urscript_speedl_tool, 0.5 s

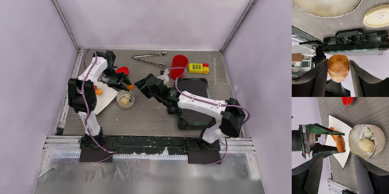R -21 760 466, -43 50 76, 57 80 -20, 50. L -95 818 496, 46 88 -16, 33 0 94, 34. Camera 981, 1 88 47, 100 -1 0

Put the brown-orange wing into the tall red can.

speedl(in_tool([-0.021, 0.006, 0.046, 0.33, -0.06, 0.20]), a=5) # right
rq_move(110) # right
speedl(in_tool([0.003, 0.001, 0.003, 0.00, 0.01, 0.00]), a=5) # left
rq_move(215) # left
